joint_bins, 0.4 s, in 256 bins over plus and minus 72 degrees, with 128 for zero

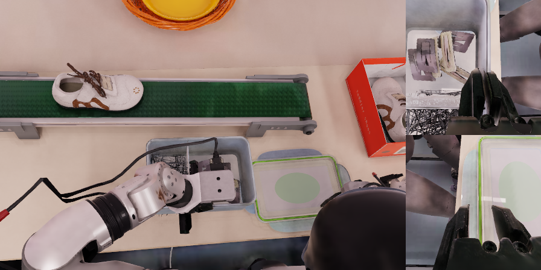R joints -13 -53 20 21 11 -24 77, 191 -167 32, -6 71 -70, 100 7 -1, 26. L joints -44 78 -55 -32 -39 33 -40, 192 83 92, 1 -57 -82, -100 -4 1, 2. Camera -3 195 852, 40 -13 -91, -4 -99 12

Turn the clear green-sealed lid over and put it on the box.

126 131 136 130 126 128 120 0 128 128 128 128 128 128 128 0
